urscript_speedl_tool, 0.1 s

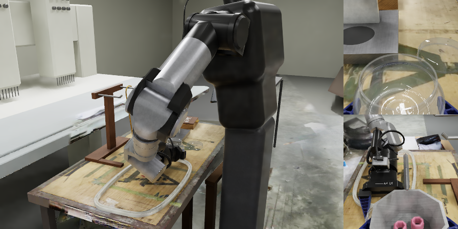R 10 254 1270, -33 20 -92, -94 0 34, 58. L 10 479 1075, 33 22 92, 94 0 -34, 72. Camera 497, 0 30 95, 100 0 0

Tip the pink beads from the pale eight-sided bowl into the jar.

speedl(in_tool([-0.003, -0.001, -0.021, 0.00, 0.00, 0.00]), a=5) # right
rq_move(129) # right
speedl(in_tool([0.055, -0.001, 0.015, 0.00, 0.00, 0.00]), a=5) # left
rq_move(177) # left
